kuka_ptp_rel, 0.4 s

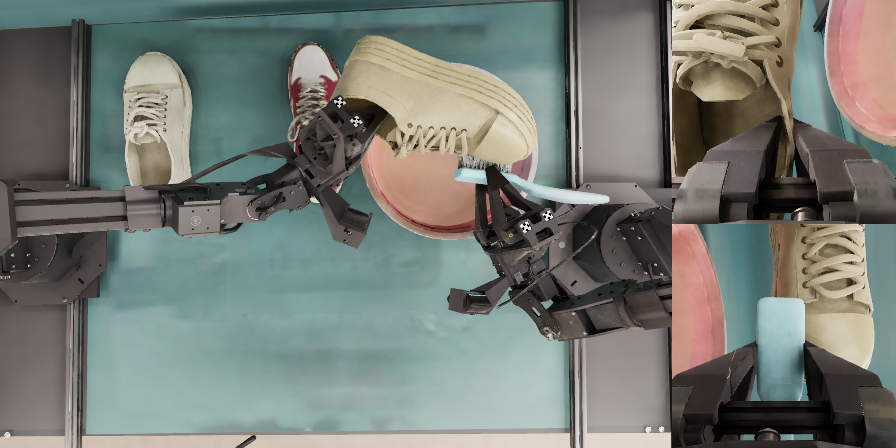R joints 31 -5 63 -86 91 62, 85 -210 199, 89 46 -1, 4 -7 100, 30. L joints 7 13 19 117 33 -48, 168 -70 209, 57 -78 -25, -29 9 -95, 4. Camera 4 -9 854, 3 0 -100, 0 -100 0

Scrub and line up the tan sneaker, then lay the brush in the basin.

R: PTP_REL {A1 1.50, A2 0.60, A3 -2.31, A4 1.21, A5 0.86, A6 -1.62}
R: GRIP(0.0)
L: PTP_REL {A1 -0.12, A2 0.17, A3 -0.09, A4 -0.04, A5 0.09, A6 -0.01}
L: GRIP(0.0)
